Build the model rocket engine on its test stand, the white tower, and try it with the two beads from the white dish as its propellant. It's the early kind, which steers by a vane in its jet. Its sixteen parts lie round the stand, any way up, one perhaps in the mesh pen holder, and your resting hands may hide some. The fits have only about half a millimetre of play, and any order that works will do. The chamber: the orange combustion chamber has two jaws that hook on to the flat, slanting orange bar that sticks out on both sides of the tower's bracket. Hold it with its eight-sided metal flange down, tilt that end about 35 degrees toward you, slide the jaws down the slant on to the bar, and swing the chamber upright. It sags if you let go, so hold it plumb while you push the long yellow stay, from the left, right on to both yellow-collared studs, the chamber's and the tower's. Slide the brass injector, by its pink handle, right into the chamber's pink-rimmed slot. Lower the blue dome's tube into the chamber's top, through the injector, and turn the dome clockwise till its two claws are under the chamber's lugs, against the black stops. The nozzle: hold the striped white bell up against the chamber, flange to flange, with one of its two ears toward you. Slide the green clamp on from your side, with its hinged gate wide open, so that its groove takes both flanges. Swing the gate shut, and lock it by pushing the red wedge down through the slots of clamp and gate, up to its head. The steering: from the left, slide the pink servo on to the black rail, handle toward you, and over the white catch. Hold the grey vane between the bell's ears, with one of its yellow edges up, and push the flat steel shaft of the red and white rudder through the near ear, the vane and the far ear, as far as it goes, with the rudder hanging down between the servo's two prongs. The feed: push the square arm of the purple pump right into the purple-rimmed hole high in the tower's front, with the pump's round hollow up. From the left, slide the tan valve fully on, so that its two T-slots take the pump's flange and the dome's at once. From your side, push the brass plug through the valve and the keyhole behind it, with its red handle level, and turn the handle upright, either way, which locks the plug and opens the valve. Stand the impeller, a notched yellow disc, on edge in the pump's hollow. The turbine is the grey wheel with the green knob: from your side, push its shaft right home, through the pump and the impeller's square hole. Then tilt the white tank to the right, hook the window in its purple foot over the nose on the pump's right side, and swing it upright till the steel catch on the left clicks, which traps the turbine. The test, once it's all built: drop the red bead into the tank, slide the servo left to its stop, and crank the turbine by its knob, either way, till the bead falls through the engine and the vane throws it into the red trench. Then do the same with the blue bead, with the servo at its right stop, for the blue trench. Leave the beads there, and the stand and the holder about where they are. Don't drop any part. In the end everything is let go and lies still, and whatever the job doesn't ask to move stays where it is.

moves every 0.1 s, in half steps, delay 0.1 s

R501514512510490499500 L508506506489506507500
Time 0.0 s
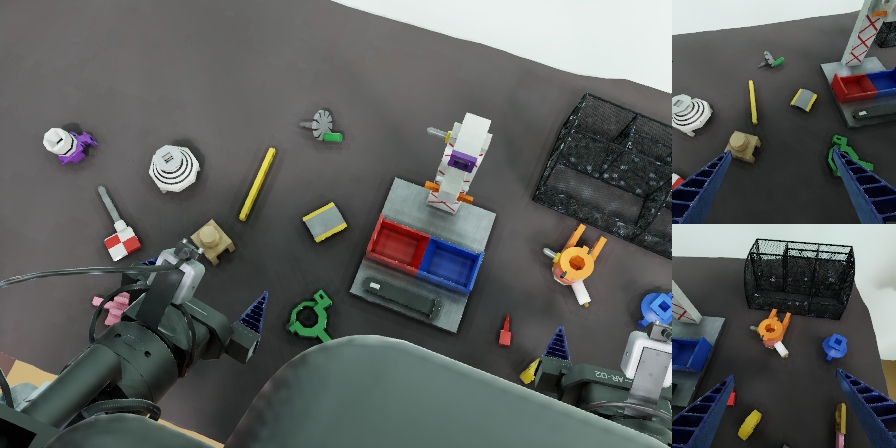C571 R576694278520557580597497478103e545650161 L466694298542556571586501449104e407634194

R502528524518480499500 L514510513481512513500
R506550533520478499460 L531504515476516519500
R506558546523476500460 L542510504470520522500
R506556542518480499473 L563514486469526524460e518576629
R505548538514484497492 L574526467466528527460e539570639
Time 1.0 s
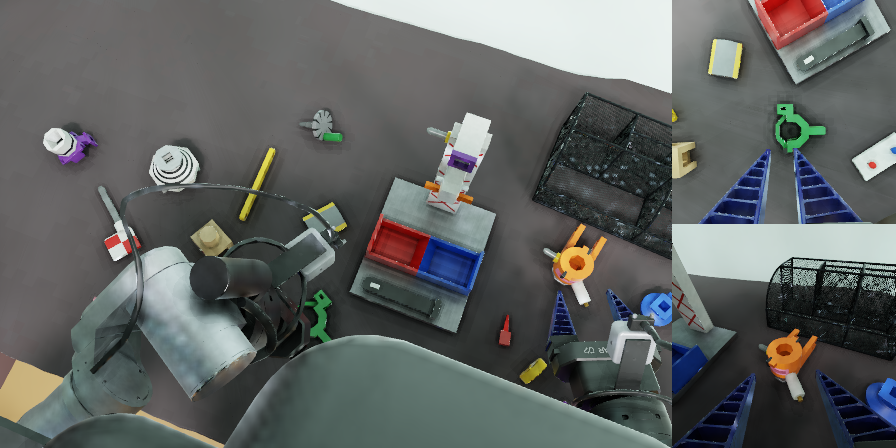C571 R577708296498533594600499503062e576646172 L485707288530593523563499422016e418657234

L501518496495512512494
L502518500497506505500
L503520503
L500514500
L500504498e492496510
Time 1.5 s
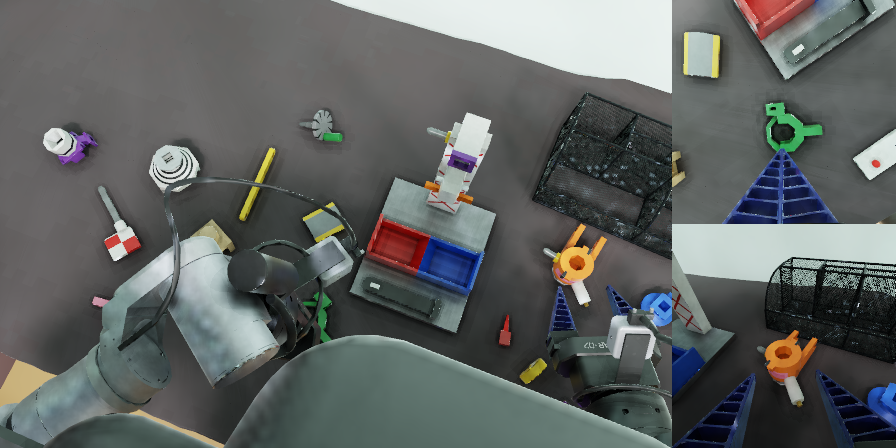C571 R577709297497533594600499503062e576647173 L486711287526595518559500419000e418657241

Le493496512
hold
hold
hold
L505516503
L508530506
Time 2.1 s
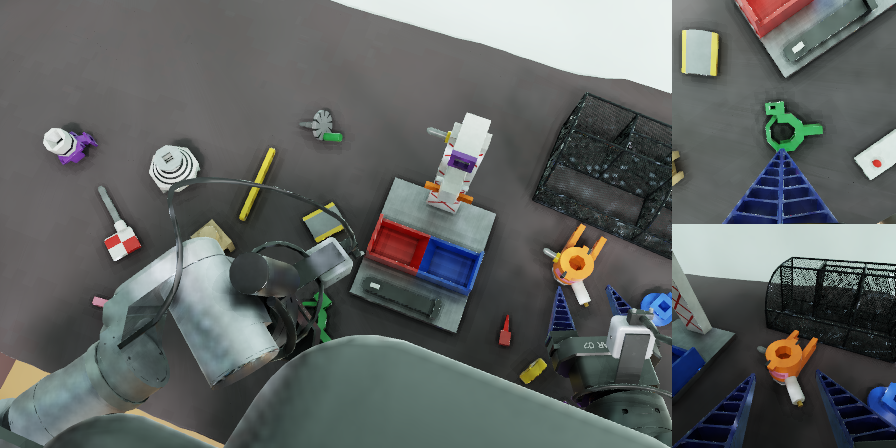C571 R577709297497533594600499503062e576647173 L487713287526595518558500419000e417657242

L505532505
L505516503
L505514503
L505516503e501498512
L504516501500502502500e500498515
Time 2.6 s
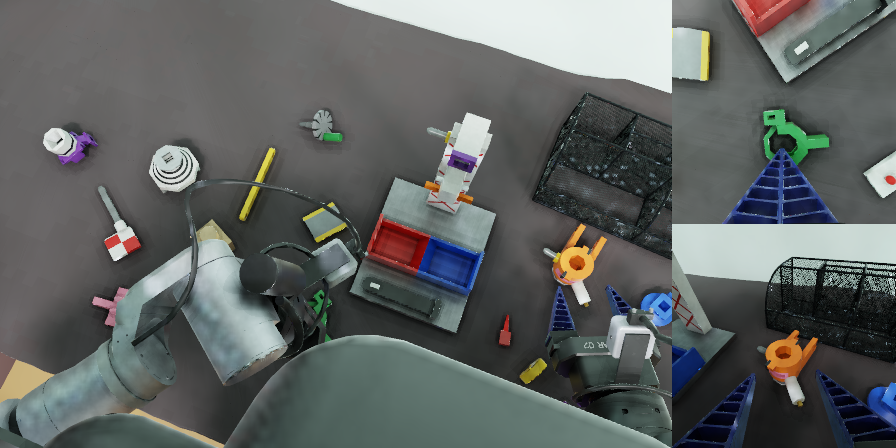C571 R577709297497533594600499503062e576647173 L488718288526595518559500419000e418657242

L503514503
L503510503
L500510502
L502510501
L502510501
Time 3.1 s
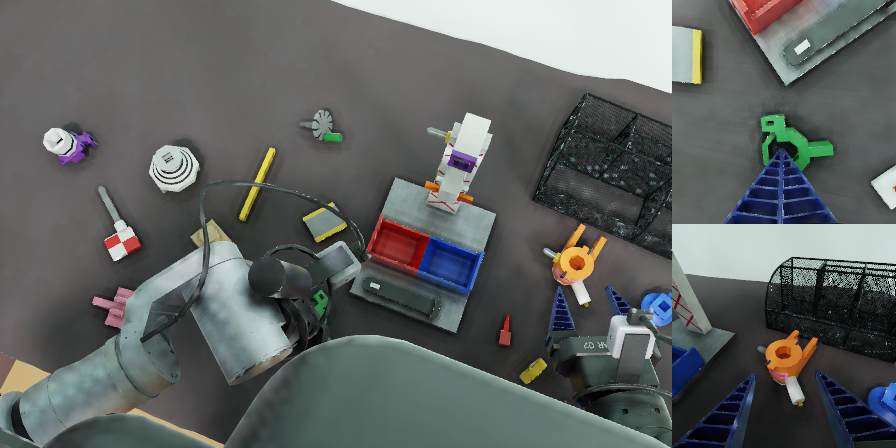C571 R577709297497533594600499503062e576647173 L488721289525595518558501418000e418657244

L502506501500500500520
L502502500500500500520
L502500500500500500531
L502500500500500500520
L502500500500500500525
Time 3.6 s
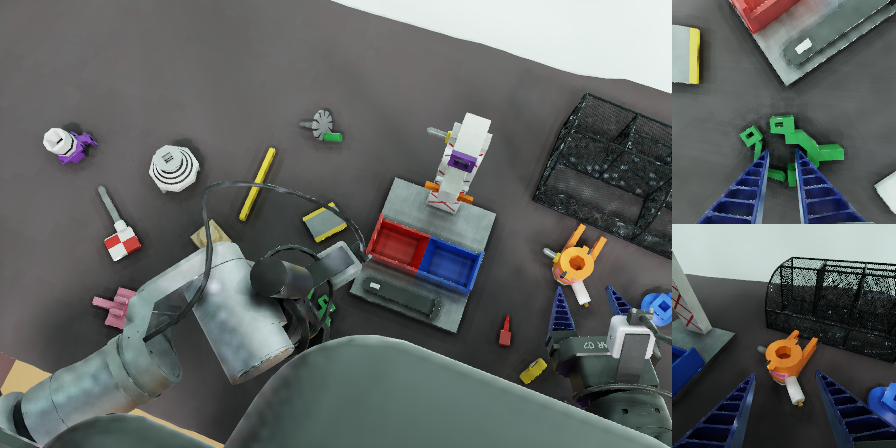C571 R577709297497533594600499503062e576647173 L488722289525595518558501419032e418657244

L502502500500500500517
L502502500500500500508
hold
hold
hold
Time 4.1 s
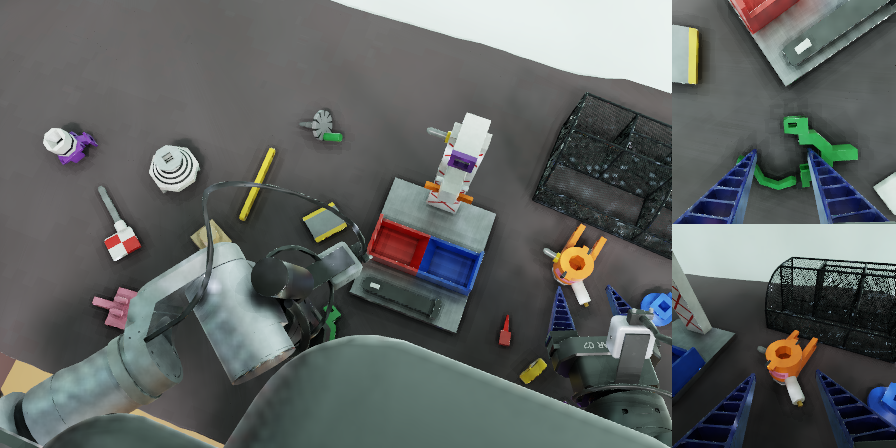C571 R577709297497533594600499503062e576647173 L489722289525595518558501419053e419657243

L496500501500486500505
L492500500500474500505
L490500494498470500507
L489498497498468500505
L491498496500470500507
L488500495500470500505e500500492
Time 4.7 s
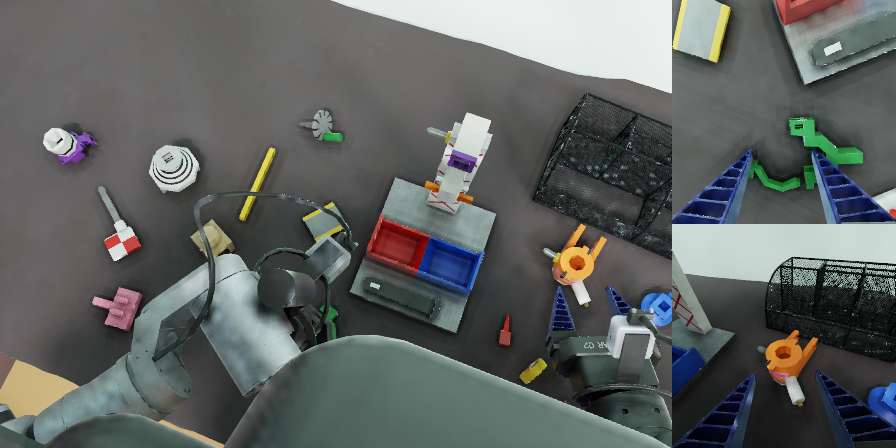C571 R577709297497533594600499503062e576647173 L487722289519595524576501435062e422659239

L490500492498472500506e496498499
L489500497500476500500
L495498495500476500505
L494500491500476500500
L497500495500486500500e495498503
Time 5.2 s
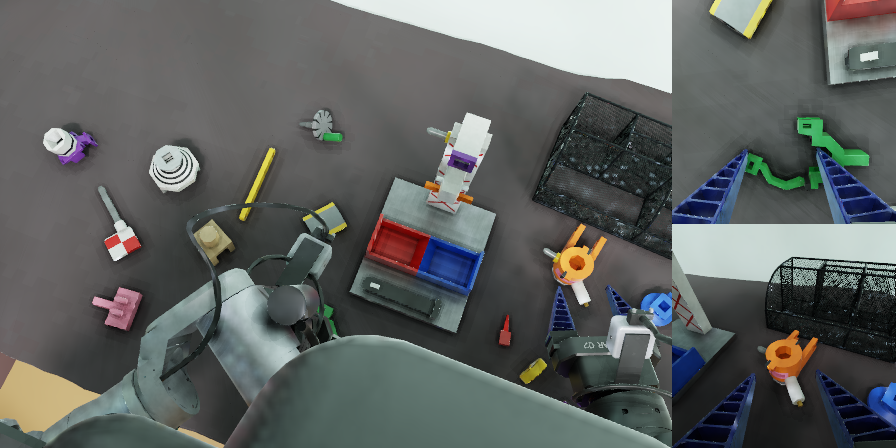C571 R577709297497533594600499503062e576647173 L484722288513595528590501456071e423659236

L499500496e489498513
hold
hold
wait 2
L498490499
L500480498500498498500
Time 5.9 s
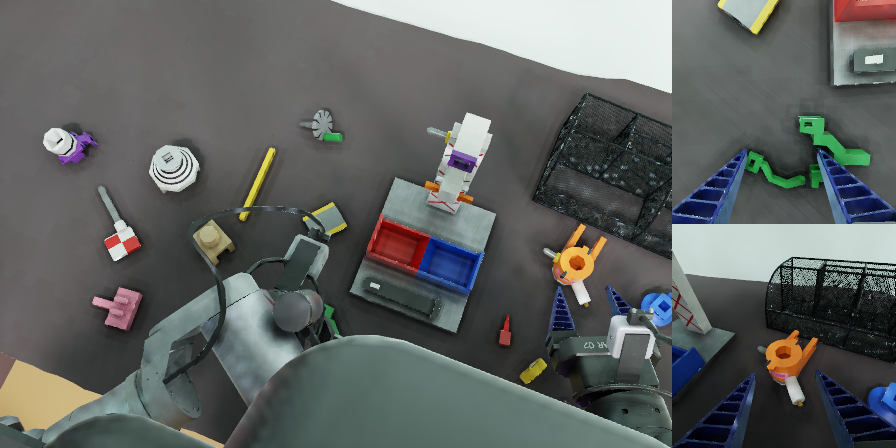C571 R577709297497533594600499503062e576647173 L484721287511595528592501460071e423659236

L504480499499484496485
L503484497497472495485e507502504
L508490492496468493476e507502504
L507494494499466494482
L508498492496464493487
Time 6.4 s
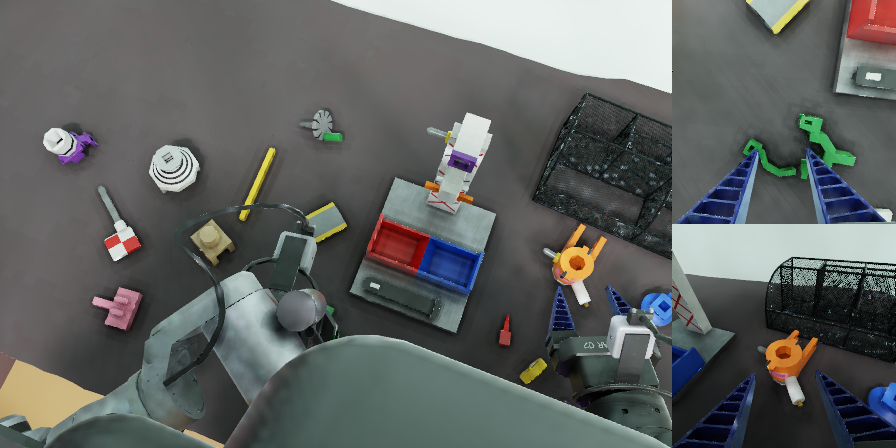C571 R577709297497533594600499503062e576647173 L485718286509595529598496480046e425659236

L508502490494464493495
L504506493495462495500e507502504
L504510493495466495500e498500515
L501506498500484498500
L501508498500492498500
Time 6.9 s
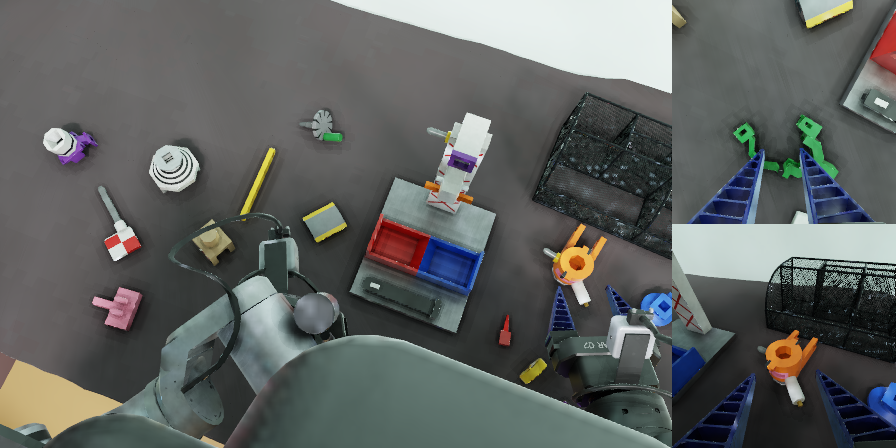C571 R577709297497533594600499503062e576647173 L487718285506596527599491512037e428660235

L503510497500492498500e488498518
L501512498500492498500e484498525
L500508500
L500504500500500500510
L500502500498500500510
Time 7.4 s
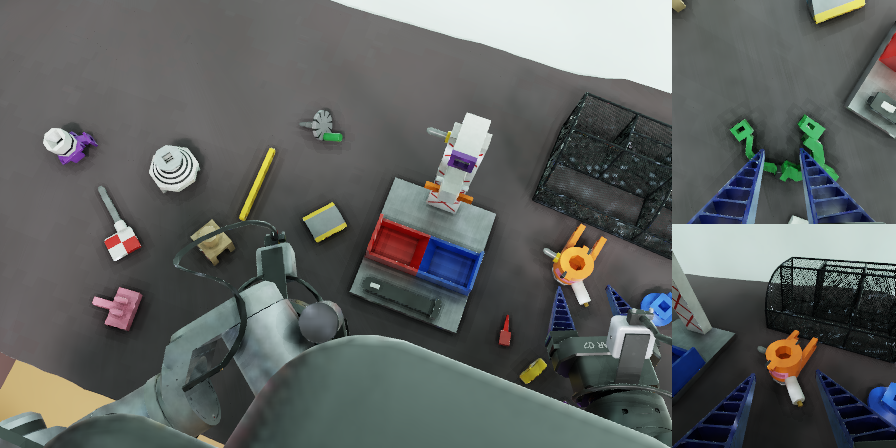C571 R577709297497533594600499503062e576647173 L487721284505596527598490517041e426660238

L500502500500500500510e488498526
L499502502500500500506e485496529
hold
hold
hold
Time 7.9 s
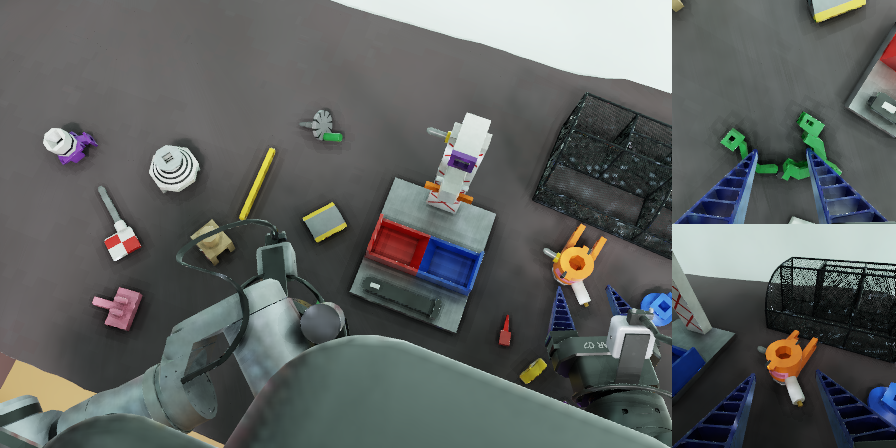C571 R577709297497533594600499503062e576647173 L487721284506596527598490517051e425659241

hold
L500500500500500500510
L500500500500500500510
L500500500500500500506
hold
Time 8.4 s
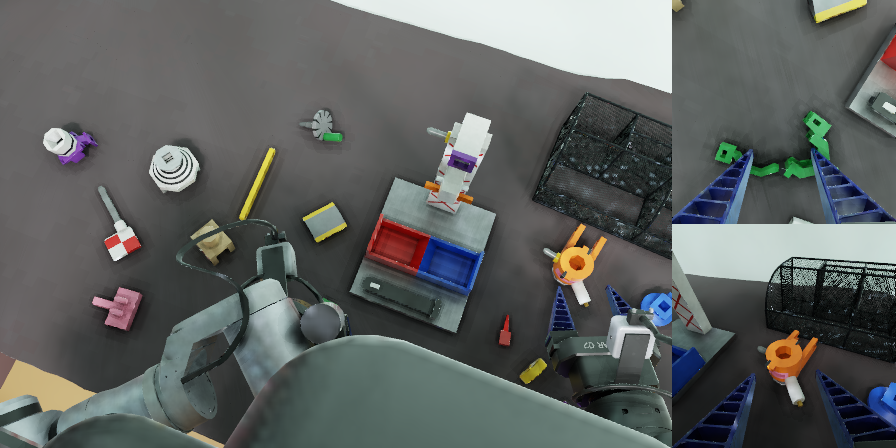C571 R577709297497533594600499503062e576647174 L487721284506596527598490517060e425659241

hold
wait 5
R500506515
R499512527
R496508526
R499508519
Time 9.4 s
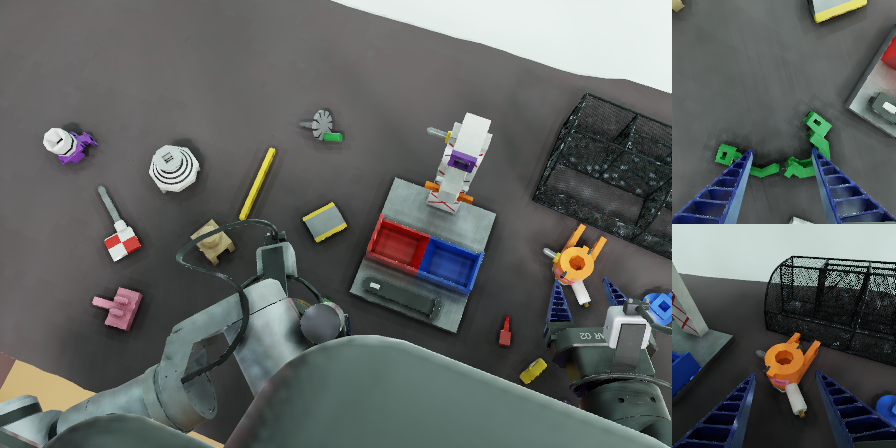C571 R577710300498533594600500503062e576648177 L487721284506596527598490517061e425659241

R500508516
R500506515
R499504513
R499504513
R499504513
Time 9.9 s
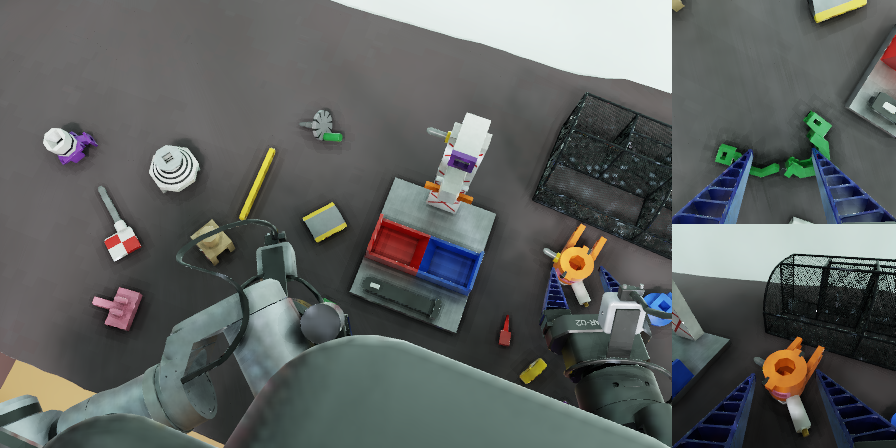C571 R577712304498533594600500503062e576650181 L487721284506596527598490517061e425659241

R499504511
R500504508
R500502506500498500471
R499500502500498500471
R502500500500500498484
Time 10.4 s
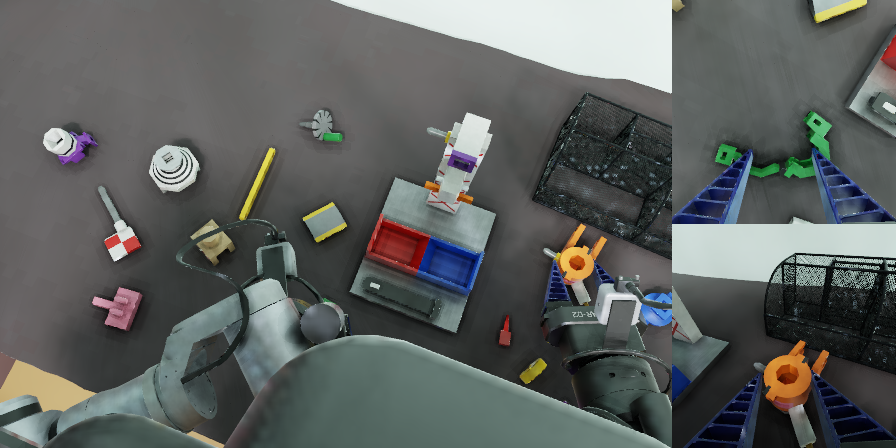C571 R576712306497533594600500503046e576650183 L487721284506596527598490517061e425659241

R502500500500500498489
R503500497500500500489
R503500497500500500489
hold
hold
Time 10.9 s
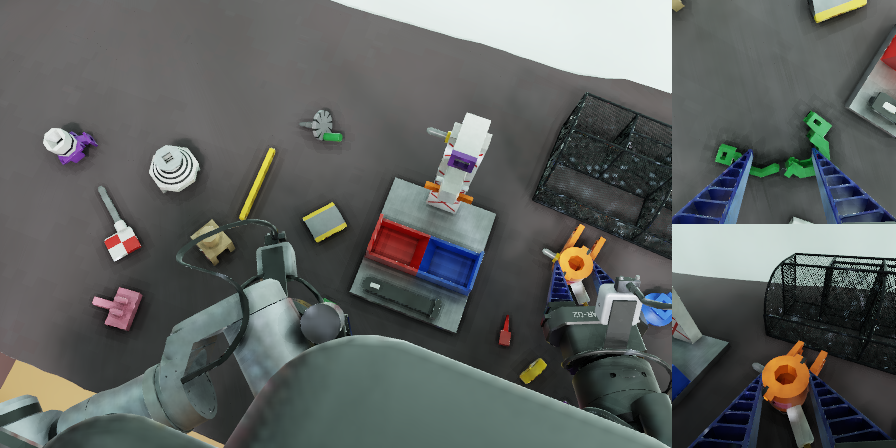C571 R576712306497533594600500503044e576650183 L487721284506596527598490517061e425659241

hold
L500490500500500500494
L500480500500500500494
L502468501502500500466
L502464501502500500469
L504478501500500498483e499498519
L502492501e496498517
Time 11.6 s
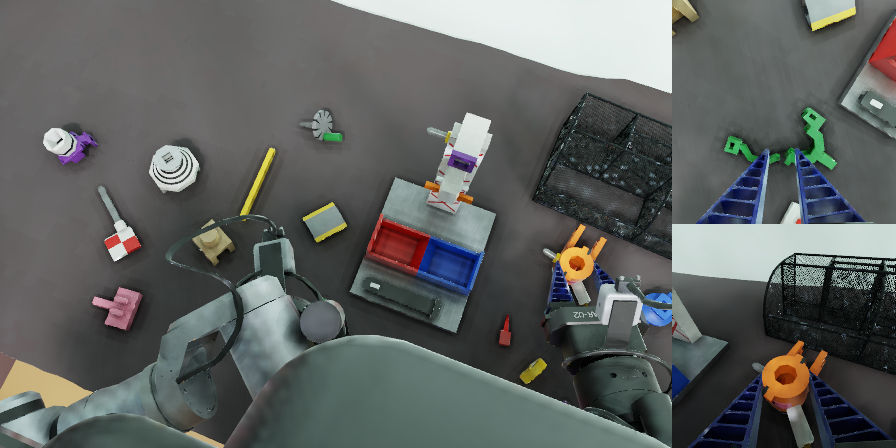C571 R577712306497533594600500503044e576650183 L487715284505596527598490517027e425659242

L499498504
hold
L500498502502498500500e502500500
L499498511502490500500e504500501
L497498521501480498500e507502504
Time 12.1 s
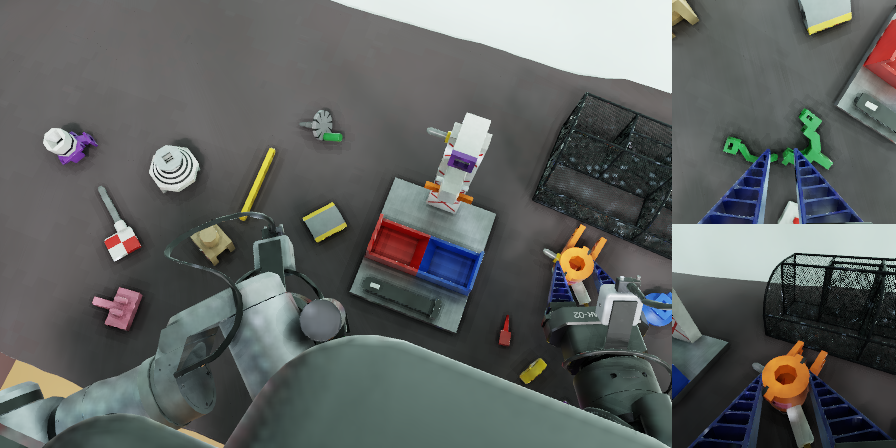C571 R577712306497533594600500503044e576650183 L487715285505596527598489519026e425659244

L494498534501472496500e510502508
L492496543502464493500e511502510
L492496551502456491500e514502513
L490494558501452489500e517502516
L487494563501446489500e517500516
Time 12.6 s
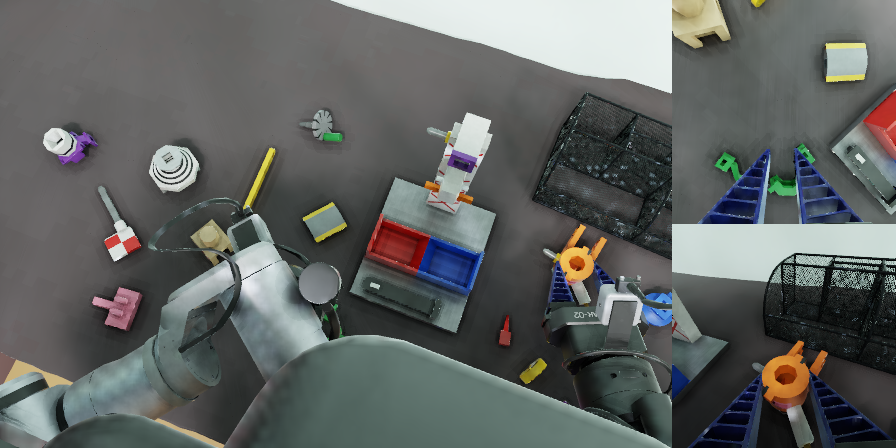C571 R577712306497533594600500503044e576650183 L485714296501595530583483553026e428659247

L485494564503440487500e519500518
L483492564502436485500e519500518
L481492565500432484500e521500519
L479492565499430482500e522498521
L476492562499428482500e521498519
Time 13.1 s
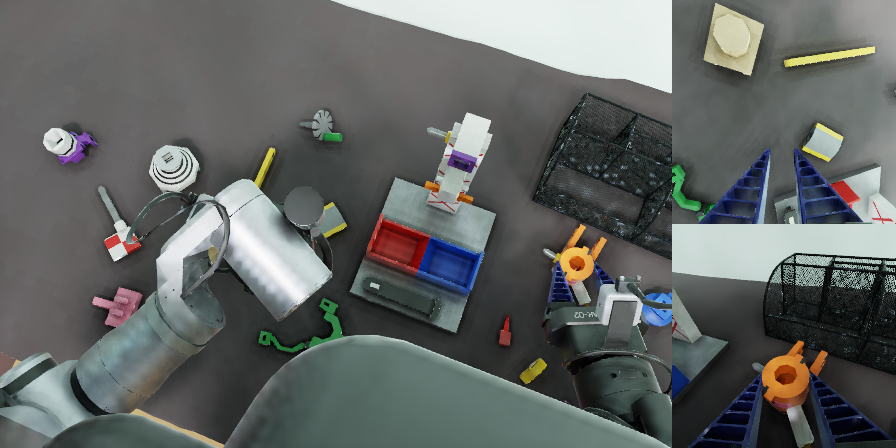C571 R577712306497533594600500503044e576650183 L480712312496595530540474588026e432659251

L477492557499428480500e521498517
L478494553498428478500e521498517
L477496549497428478500e521496517
L480496542497430478500e521496517
L481498538495432479500e520496515
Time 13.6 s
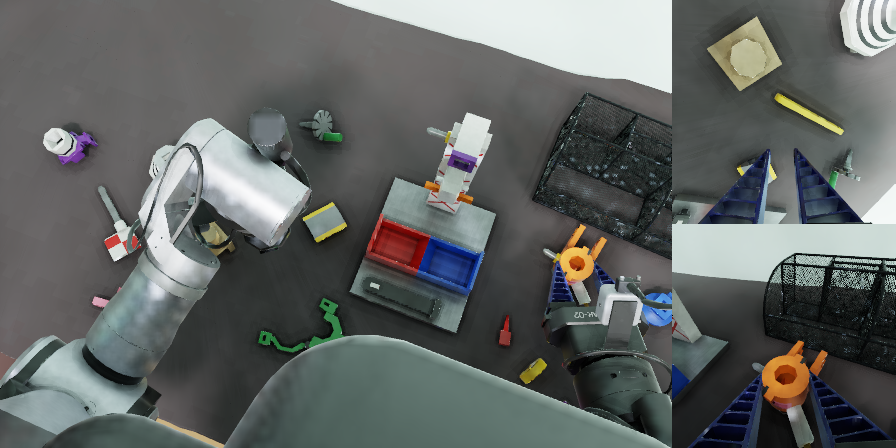C571 R577712306497533594600500503044e576650183 L474711326496597526470474592026e437659256

L483500531495436479500e520496515
L486500526495440481500e518496514
L489502521493446481500e518496514
L490504519492450484500e516496513
L491504515492456485500e513496511
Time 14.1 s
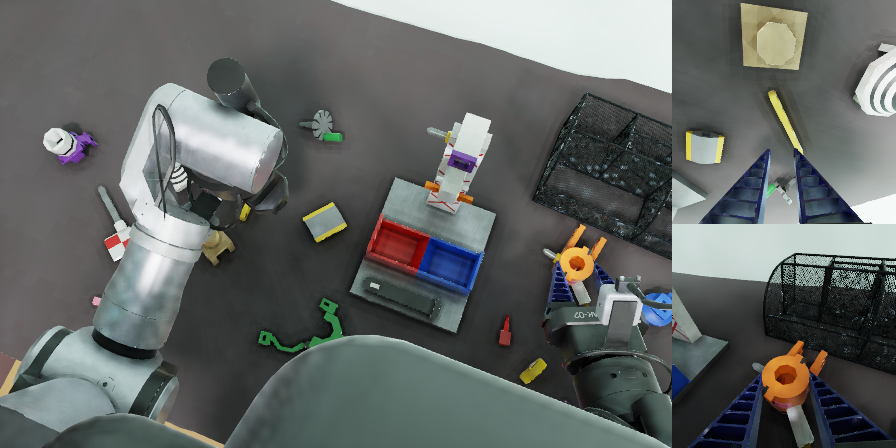C571 R577712306497533594600500503044e576650183 L470711333501598519421489561026e442658260

L496504509495464487500e512498507
L498504507495470489500e509498504
L499502504496478493500e507498504
L500500502497488497500e505498503
Le502500500
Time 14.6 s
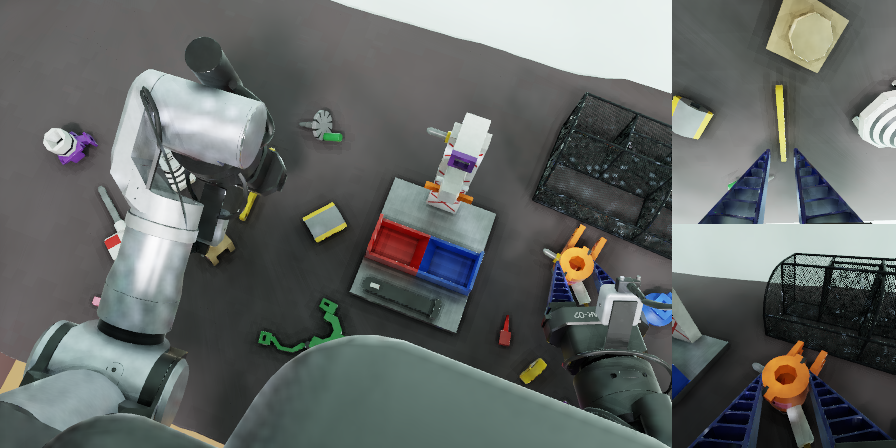C571 R577712306497533594600500503044e576650183 L469711336505599516407499536026e444657262

hold
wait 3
R500486500
R500470500
R499448504
R497438505500500500490
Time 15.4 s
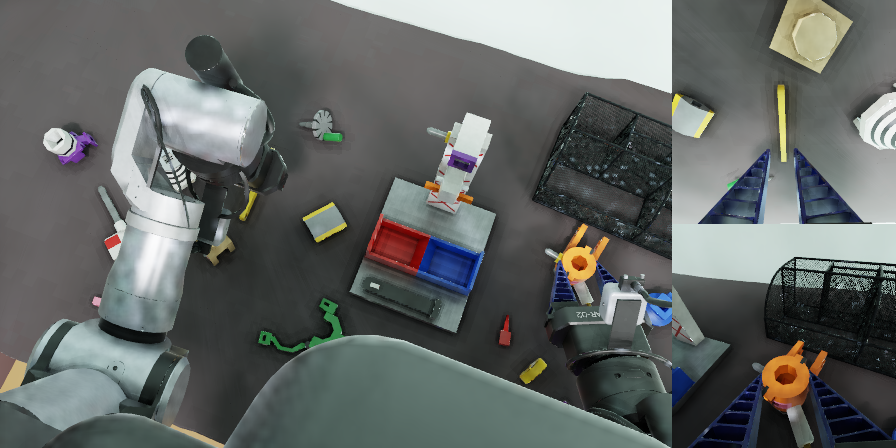C571 R577709306497534594600500504044e576650181 L469711336505599515407499536026e444657262

R478418502493496506490
R458404498486492512490
R434394498485490512490
R416398495483488513490
R402406496483488513490
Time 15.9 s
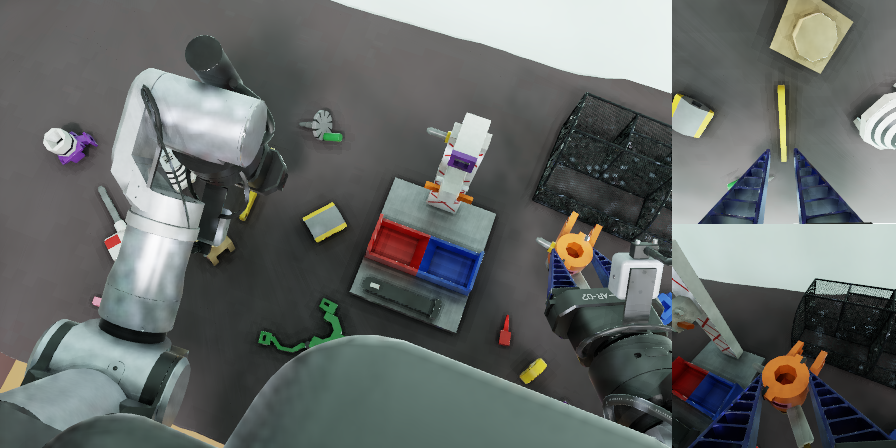C571 R566689304488547588599509509044e574650179 L469711335505599515407499535026e444657262

R399412499482490511490
R388422499479488514490
R383428501479486514490
R394446506480488511490
R405462510480490511490
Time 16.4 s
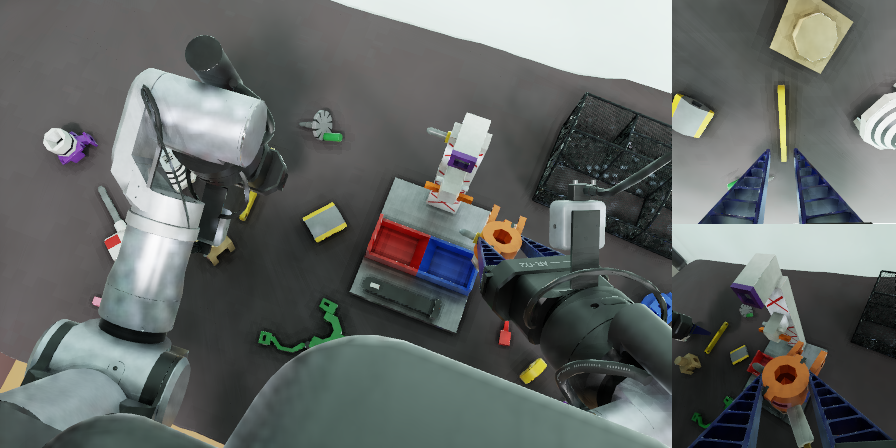C571 R539671302474562574596523514044e572653196 L469711335505599515407499535026e444657262

R428486516480490511490
R444500523482490511490
R473514523487494505490
R489518523491496504490e518484529
R499518521e523486517
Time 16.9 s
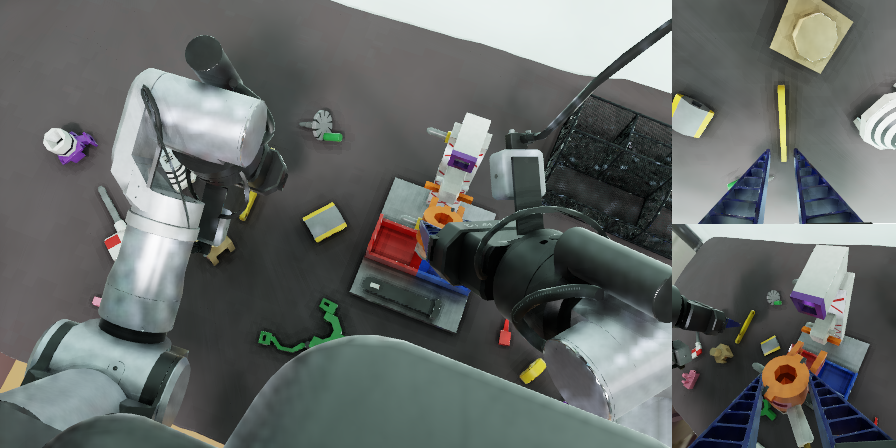C571 R525671306463571561593534517044e569653215 L469711335505599515407499535026e444657262

R507512521
R502506510
hold
hold
hold
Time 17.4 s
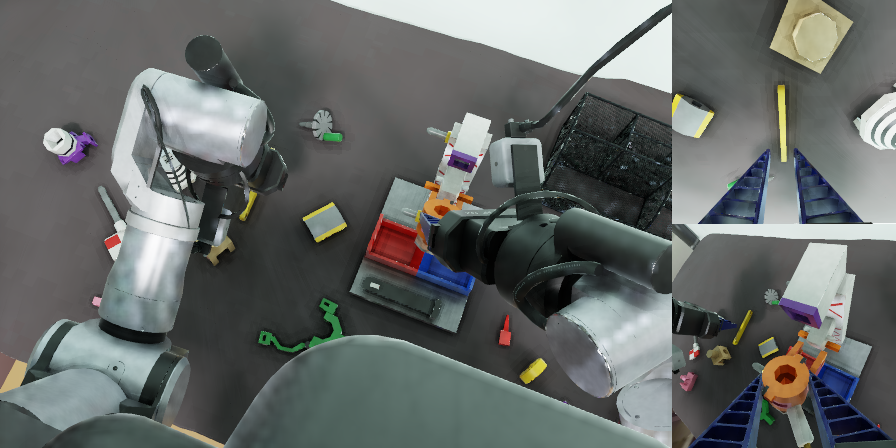C571 R526673309463571559592535516044e572651217 L469711335505599515407499535026e444657262

hold
R502502508
R505506513502500500490
R505504511
R504504509
R505504511
R505504511502502500490
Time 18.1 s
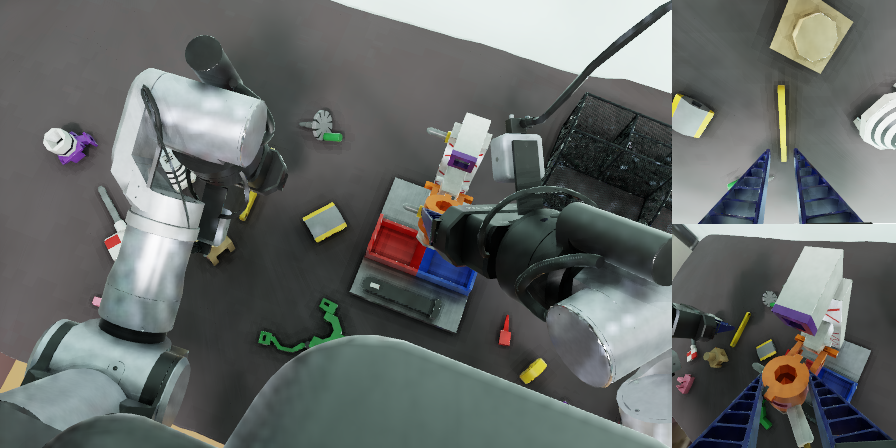C571 R527675311463571560592534517044e572651218 L469711335505599515407499535026e444657262

R502502508
R501504504
R501504506e511494501
R501504506e511494501
R501504506
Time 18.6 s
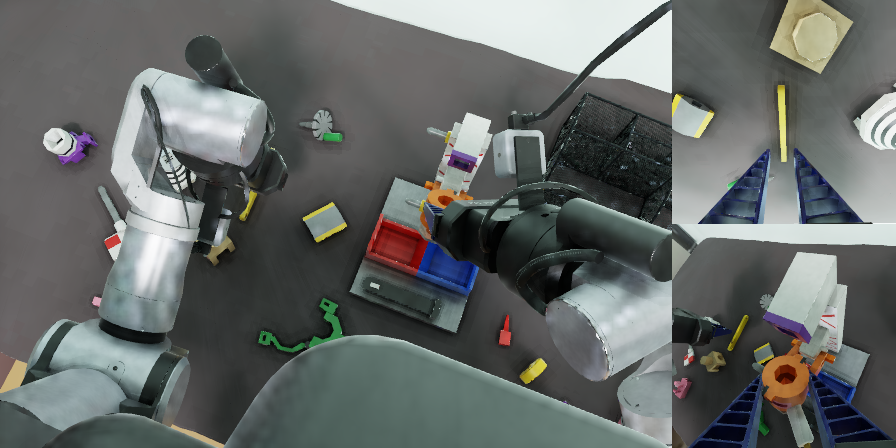C571 R527675313463571561593534516044e573650218 L469711335505599515407499535026e444657262

R501502504
hold
hold
hold
R501504506
R502508510
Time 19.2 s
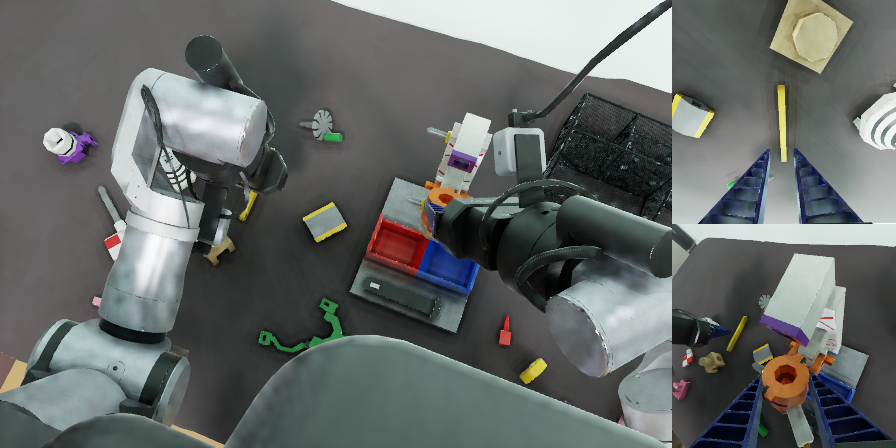C571 R528676313464571561593534516044e573650218 L469711335505599515407499535026e444657262

R502506508
R501504506
R500506500511500495490
R499506494523500492490
R496506491527500491490
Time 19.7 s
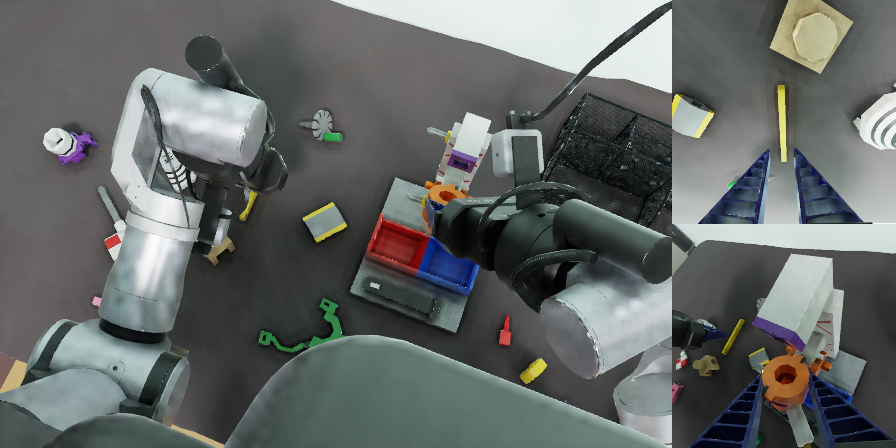C571 R528677315465568565593531518044e572651215 L469711335505599515407499535026e444657262

R496508491526500489490
R496508493524500490490
R496508493525500492490
R498508492525500492490
R498508490522500490490
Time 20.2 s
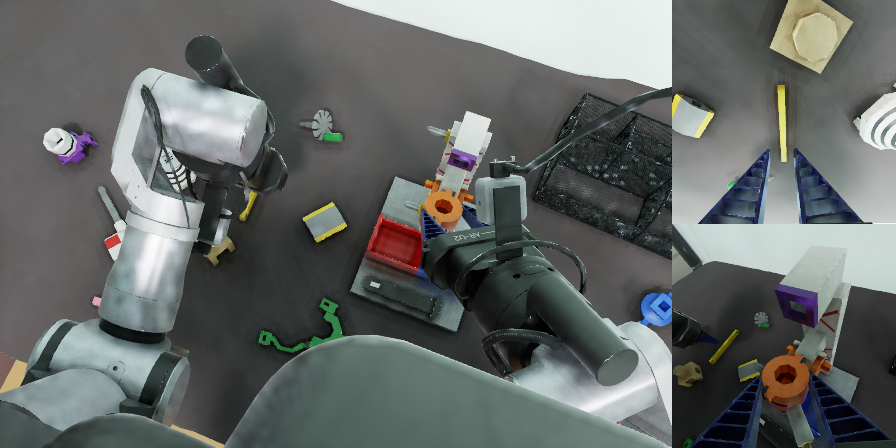C571 R527679313471553579596517524044e569655200 L469711335505599515407499535026e444657262

R498504492513500495490
R497504495512500497490
R499504496519500493490
R497506497521502493490
R497508495521502493490
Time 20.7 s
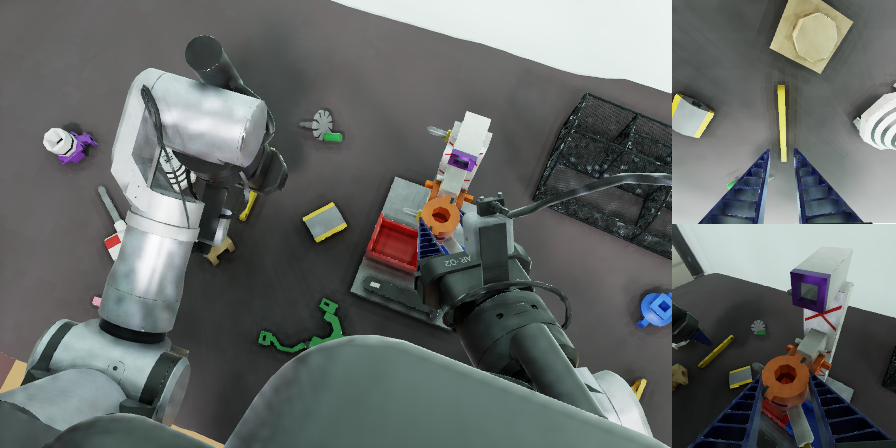C571 R527681311474542587596506526044e566656190 L469711335505599515407499535026e444657262

R497504497511500495490
hold
hold
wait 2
L501518504
L501530506
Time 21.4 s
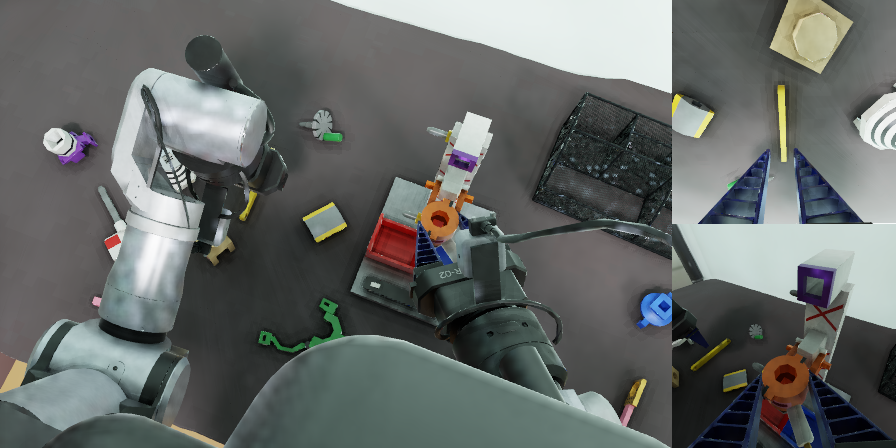C571 R527682311475537590597502526044e563656185 L469712336505599515406499535026e444657262

L500528502498500500500
L500524502e467494515
L501520504e459494519
L492518502
L500514500
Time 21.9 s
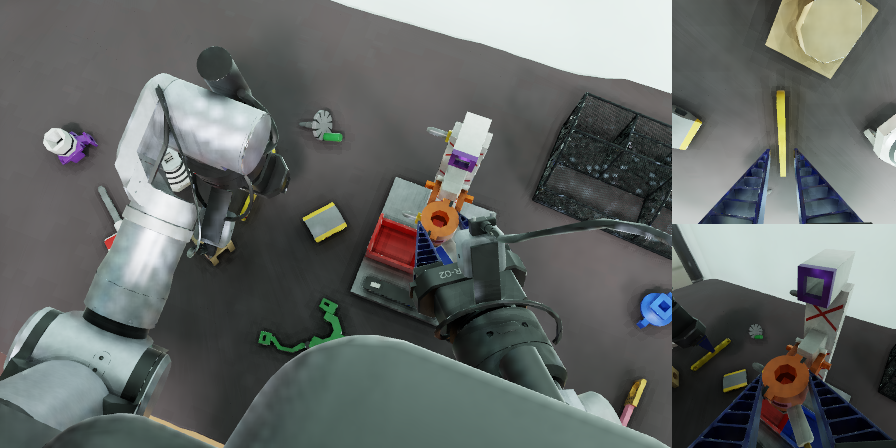C571 R527682311475537590597502526044e563656185 L469718337505599515406500535026e439656264

L500512502
L500512502e469492516
L500512502e464490520
L492512502
L500508498499502502475
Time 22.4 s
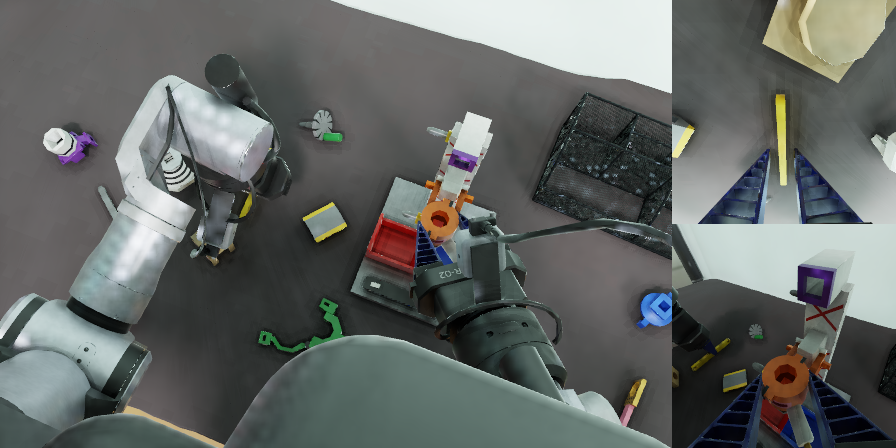C571 R527682311475537590597502526044e563656185 L470721337505599515406500535026e435655266

L498504500500500502475
L499500502500500500489e485494508
L499500502500500500495e485494508
L497500503500502502495
L500500500500502500495
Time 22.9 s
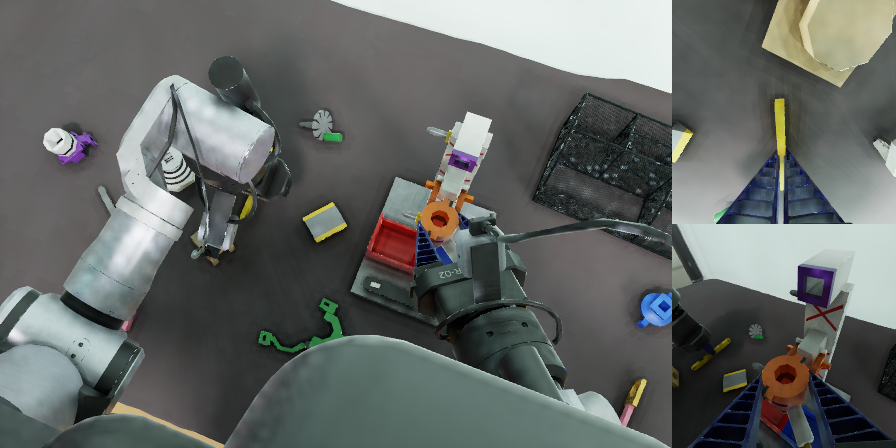C571 R527682311475537590597502526044e563656185 L469722337505599514406499535007e434654267

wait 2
L498484500
L498468500
L501456504502504501494
L503448505502506501494
L510456506503530505494e474482527
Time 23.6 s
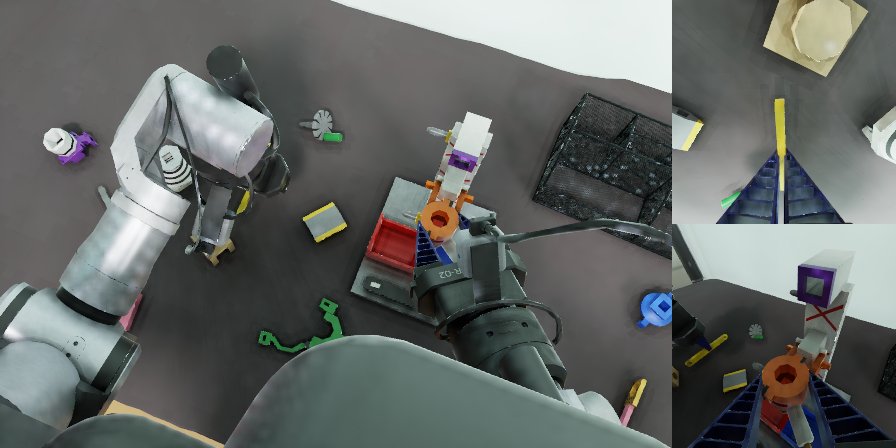C571 R527682311475537590597502526044e563656185 L469716336504599514407499537007e432653269

L516468504504550509494e467476533
L519474501505560513494
L527472499505566513494
L531472498505566513494
L532472498503566514494
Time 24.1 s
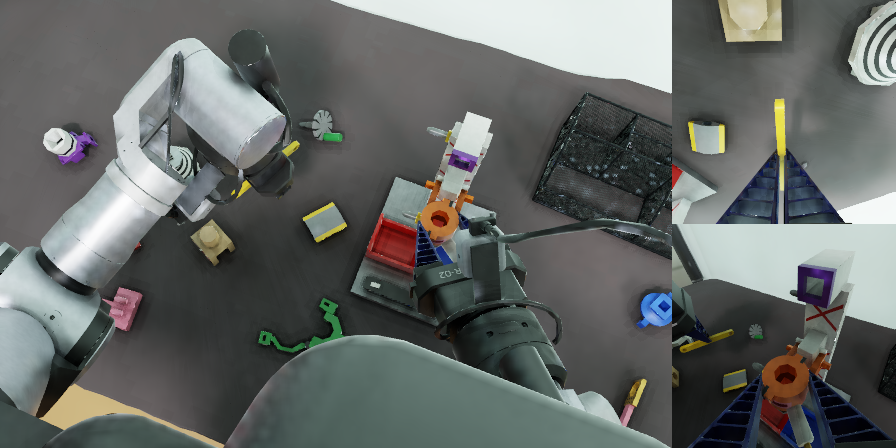C571 R527682311475537590597501526044e563656185 L474708337502599516437489577007e428648276

L534472497503566512494e492466541
L532472498503566512494e492462541
L532474498505568513494
L536474497505566511494
L538472495505566511494
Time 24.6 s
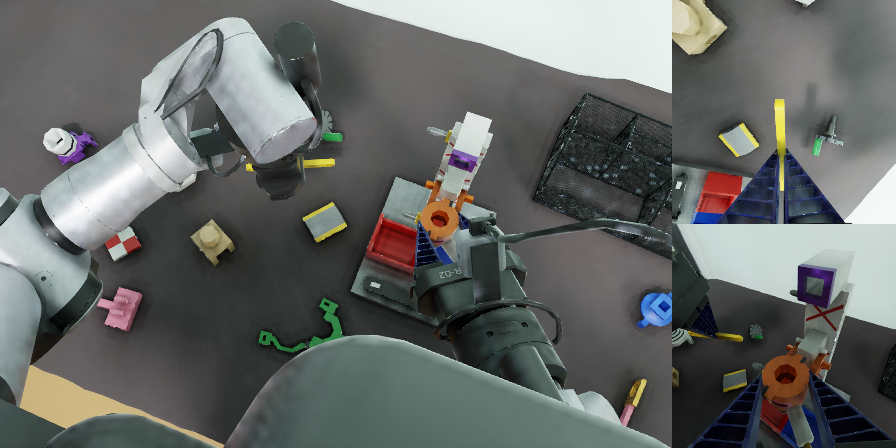C571 R527682311475537590597501526044e563656185 L483701335501598517497483598007e428640286

L538472495505566513494e507458537
L538472495505566513494e510456539
L536472497505566513494
L537474493505566511494
L537474493505566511494
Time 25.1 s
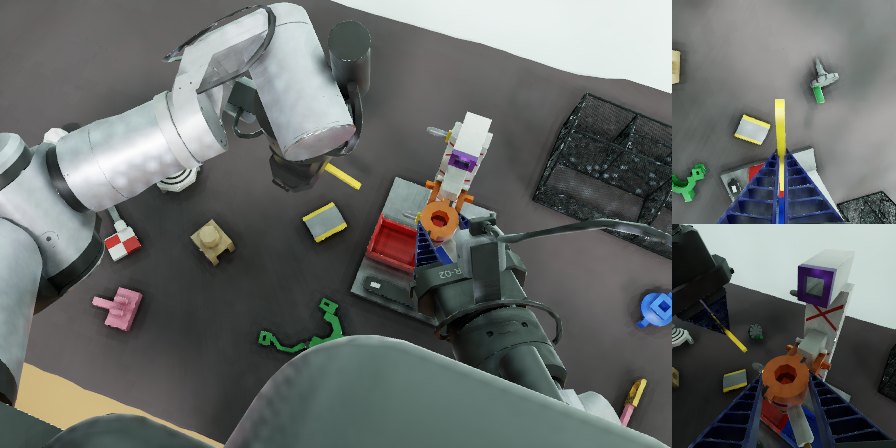C571 R527682311475537590597501526044e563656185 L493694333502598520558482580007e431631294

L539472492507564511494
L542472494507564511494e521456528
L543472489507566513494e523454527
L538472495512566514494
L540474488509564512494
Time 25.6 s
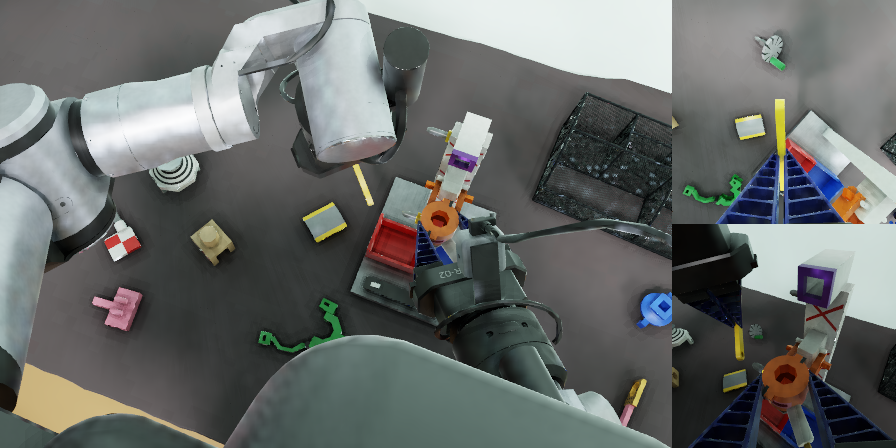C571 R527682311475537590597501526044e563656185 L504687331505597524595488529007e437622300

L543474483509564510494
L538476486508554508494
L531482486508546508494
L526486487508538506494e513472509
L522490488507530504494e509472510
